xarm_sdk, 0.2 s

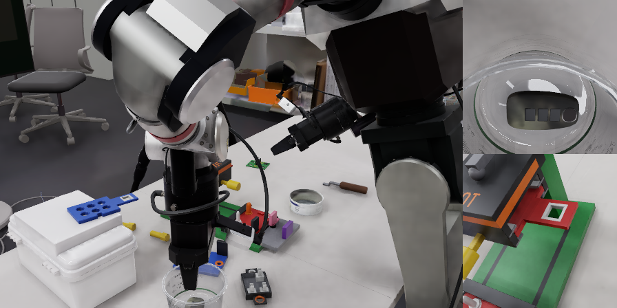R 234 -92 162, 64 57 -51, 47 -82 -32, 20. L 142 323 98, 0 0 -100, -53 85 0, 65. Camera -308 795 590, 56 -73 -39, -79 -61 0
right.set_servo_cartesian([234.3, -91.9, 161.9, -147.7, -52.8, 3.0])
right.set_gripper_position(197)
left.set_servo_cartesian([141.7, 322.5, 98.1, -179.9, 0.1, -147.7])
left.set_gripper_position(637)

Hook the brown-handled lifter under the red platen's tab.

right.set_servo_cartesian([210.2, -137.5, 125.2, -152.4, -51.9, 1.2])
right.set_gripper_position(200)
left.set_servo_cartesian([141.7, 322.6, 98.1, -180.0, 0.0, -147.6])
left.set_gripper_position(635)
